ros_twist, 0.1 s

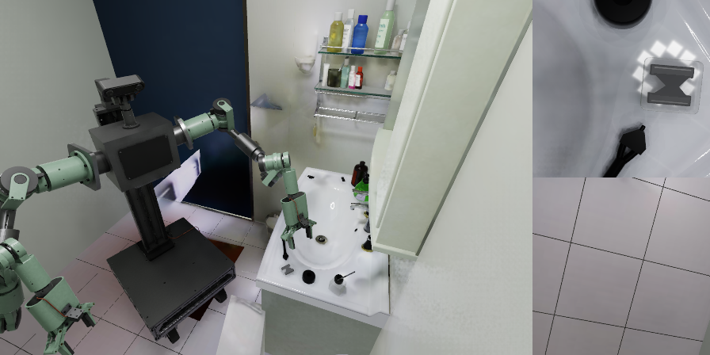R 507 -447 103, 29 3 -96, 63 -76 16, 75. L 751 251 147, 31 -4 -95, -17 -99 -1, 75. Base. Camera 1150 -342 927, -58 59 -56, 71 70 0

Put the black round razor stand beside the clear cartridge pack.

finished: true
